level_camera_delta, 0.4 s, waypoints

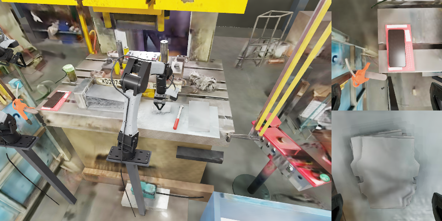R -20 706 813, 0 100 1, -13 1 -99, 98. L -793 470 843, 7 90 42, 99 -1 -15, 98. Camera 770, 1 69 73, 100 -1 0

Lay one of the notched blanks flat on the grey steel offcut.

R503529498499501500500
